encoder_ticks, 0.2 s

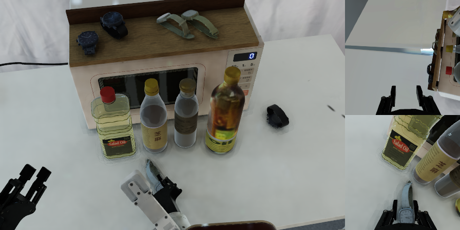R joints 48 13 -90 -89 63 24 -66, 502 61 40, 87 14 -47, 35 -86 38, 30. L joints -30 82 69 -99 35 -15 68, 430 260 293, 62 -65 45, 36 -27 -89, 40. Camera 110 90 833, 59 -11 -80, -18 -98 0
2597,2192,1027,1034,2765,2319,1295,30,1710,2977,2836,919,2450,1880,2826,40

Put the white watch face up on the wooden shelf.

2576,2188,1052,1049,2730,2324,1317,30,1710,2977,2836,919,2450,1880,2826,40
